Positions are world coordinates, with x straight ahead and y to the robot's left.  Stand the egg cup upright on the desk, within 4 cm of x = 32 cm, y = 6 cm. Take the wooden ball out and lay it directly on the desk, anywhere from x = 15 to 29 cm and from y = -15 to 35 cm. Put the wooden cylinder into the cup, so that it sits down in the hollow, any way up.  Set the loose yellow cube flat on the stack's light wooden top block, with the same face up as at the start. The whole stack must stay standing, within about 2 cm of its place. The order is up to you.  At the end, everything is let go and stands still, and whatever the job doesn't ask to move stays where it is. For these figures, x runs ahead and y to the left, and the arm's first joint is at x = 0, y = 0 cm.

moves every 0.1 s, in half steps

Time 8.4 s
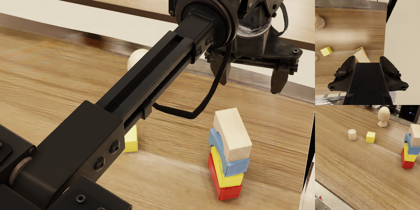C552 R523599341517597515406512531050

R480510503499512502500
R459516511501524502500
R428540516500542508500
R398558528498554512500
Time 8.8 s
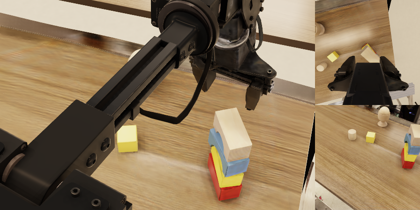C552 R516606342514599509419507558050

R385570528497562516500
R385574530499568516500
R392582526499568516500
R398590522497566516500
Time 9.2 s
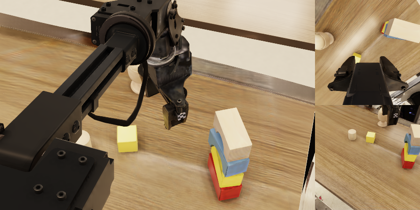C552 R497620347507600503462500592050

R418586517497558516500
R436582512498550514500
R464560508498530508500
R480542504499512504500
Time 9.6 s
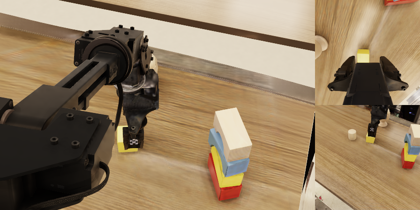C552 R488634348500600500492500600050

R488520505
R491508502
R491502503
R491502503
R493500504
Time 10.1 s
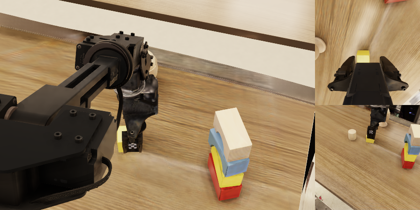C552 R488635348500600499493501600050

R491500503
R493500504
R495500503
hold
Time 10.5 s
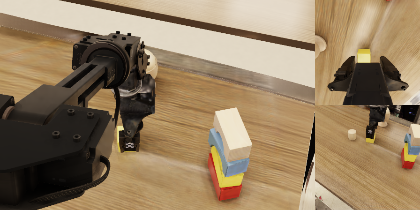C552 R487635349500600500493500600050

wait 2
R497514512501498498500
R494528519500496494500
R493536508497496495500
R496536499
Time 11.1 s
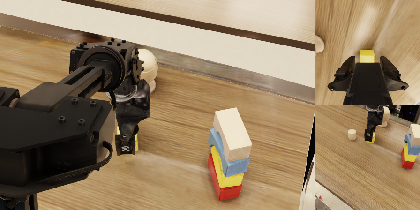C552 R485641351501600500493500600050

R501524496
R503514497
R503508497496500499494
R502504499498498499494
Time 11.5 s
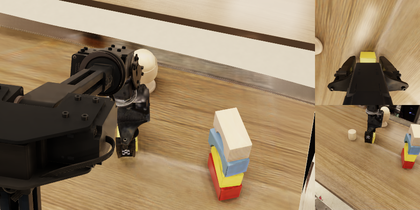C552 R485643351501600500493500600047

R502504499498498499488
R502502499498500499488
R502500499498500499488
R503502497498498499488
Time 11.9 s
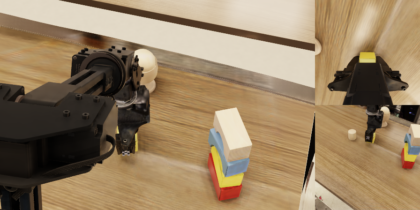C552 R485643351501600500493500600031

R502500499500498500488
R504500501501500498488
R502500501501500498494
R501500498500500500494
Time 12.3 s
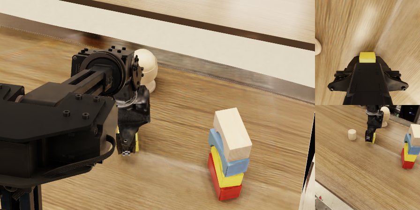C552 R485643351501600500492500600030

R500500500500500500494
R500500500500500500504
R503486505
R502474509
R510458501502488501500
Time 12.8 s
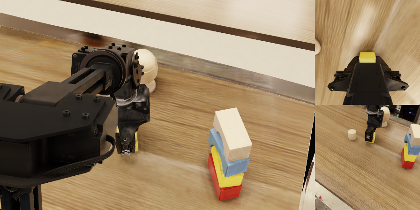C552 R485643350500600497490503599030

R520444496502476499500
R530432478501458498500
R536420469502444499500
R548414471502438499500
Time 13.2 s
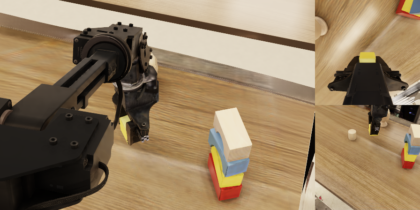C552 R488632347500600497459503591030

R552412474504432499500
R559418472504428499500
R561420470502424499500
R569428472502426499500
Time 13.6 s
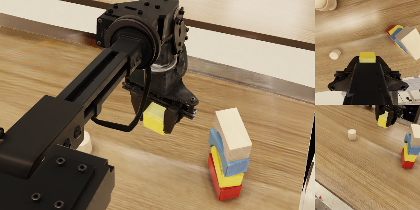C552 R497618341500600496415502552030

R574436474502428499500
R583454479501434498500
R591472481500438500500
R581496487500448500500
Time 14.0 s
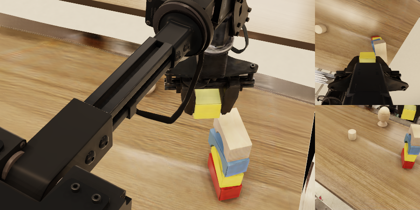C552 R513606337501600499400501493030

R569514491501460498500
R540530493498476499500
R516532494499492502500
R506520495
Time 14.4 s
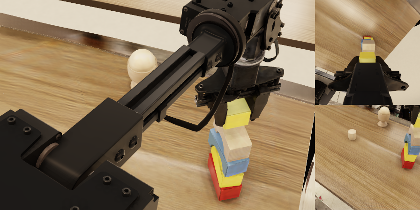C552 R519610336501600499403501476030

R504508495
R503502497
R505500497
hold
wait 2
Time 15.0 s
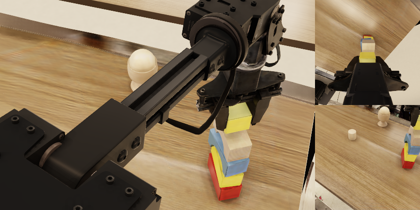C552 R520611335501600499403501476030

hold
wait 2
R499508502501502498500
R501516502501504498500
R499514502
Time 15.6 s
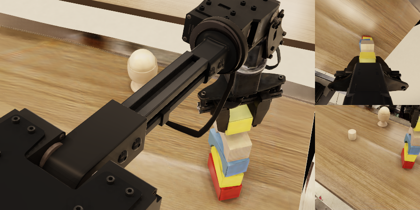C552 R520612335502600500403502476030

R499512502
R498508499500502500514
R498506499500502500514
R498502499499502502509
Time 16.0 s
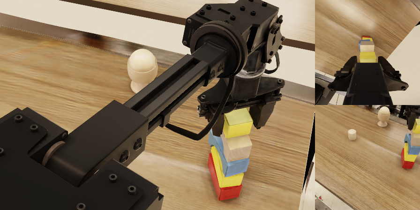C552 R520614336502600500403502477043

hold
hold
hold
R501488502
R503474505
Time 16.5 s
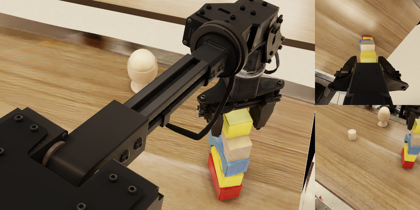C552 R520613335501600499403501477043

R493450510502502501500
R481432515506502500500
R464450537510506501507
R451474559512512503507
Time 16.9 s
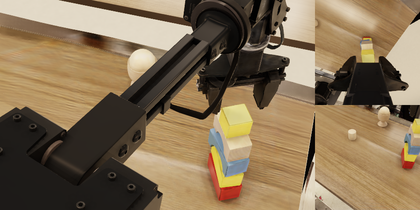C552 R518605339501600502401501486048

R428500587514512502500
R416518607518514501500
R409538611518514503500
R408544606516514503500
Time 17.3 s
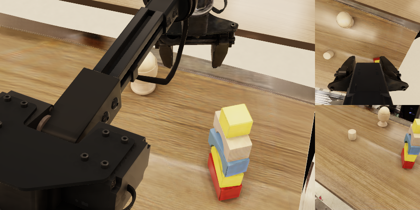C552 R505607359503599515400502503049

R413550602514512502500
R417554596513512500500
R432560574511510499500
R444560556508506500500
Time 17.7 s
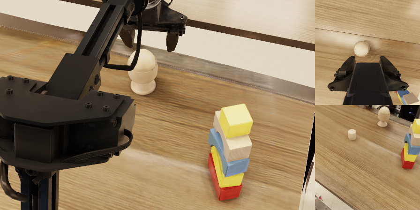C552 R493618376504597524401501515049

R465550527
R483540509
R491522502
R494508498
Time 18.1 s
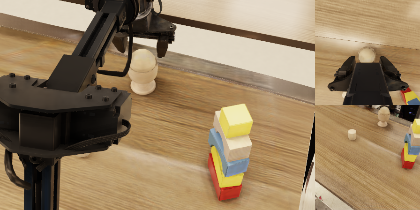C552 R490623379504596526401500516049

R494502500
R495500503
R495500503
R493500502
R494500500
R496500501
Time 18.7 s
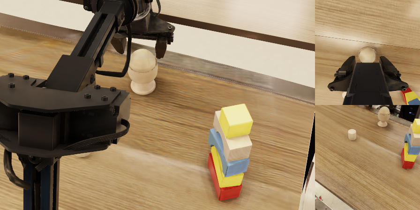C552 R490623379505597526401500515049

hold
hold
hold
R509516498500504500500
R515528498
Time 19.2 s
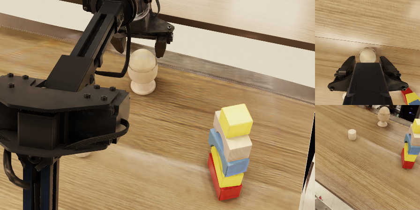C552 R490624379505596527401501516049

R511532497
R507530496
R505518497
R505512497
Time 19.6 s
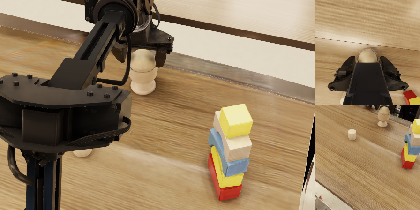C552 R490629379505596526401501516049

R505508497500502500494
R502504499500502500494
R502504499499500502488
R502502499500500500488
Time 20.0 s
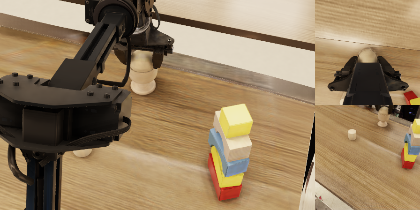C552 R490629379505596526401501517040

R502502499500500500488
R502502499499500502488
R502502499498502501494
R502502499498502499494
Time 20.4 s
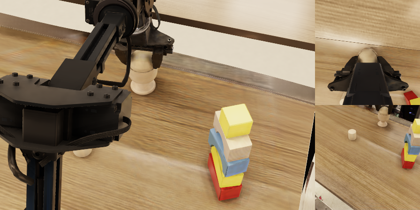C552 R490630379505596526401501517039

R502500499500500500494
R501494502500500500504
R503486505
R501464502
R502446501502500501500
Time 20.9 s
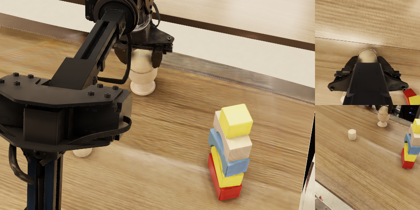C552 R490628378504597523401500516039

R502446501
R501458496
R501470496
R502478501
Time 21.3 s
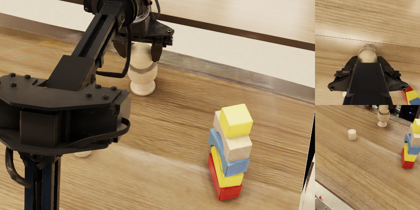C552 R490625378504597523401500516039

R502486501
R502486501
R502486501
R502486501
R502490501
R500492500
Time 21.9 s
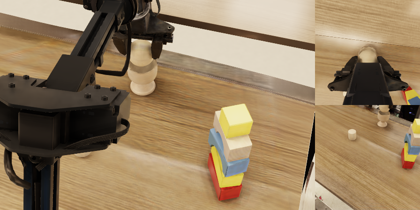C552 R490623378504597524401500516039

hold
hold
hold
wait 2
R489500482500498500500
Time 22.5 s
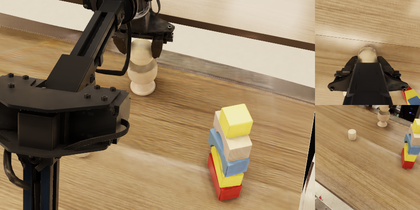C552 R490623377504597524401500516039

R475500463500496500500
R467486430
R463476406
R460478390
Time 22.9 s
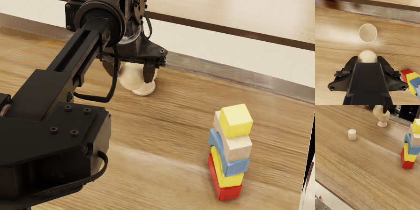C552 R486621362504597523401500517039

R453488386
R455514386
R456532389
R460550396
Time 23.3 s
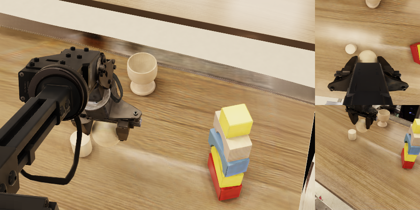C552 R478625339504597524402500518039

R463558408
R473562436
R480562456496496501500
R488546478
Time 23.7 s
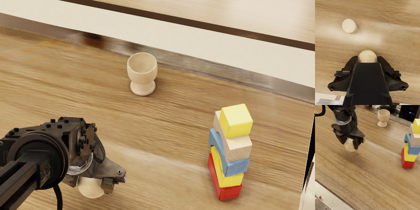C552 R474635327505596526402500517039

R492532491
R493522496
R493518496
R495512496500496500514
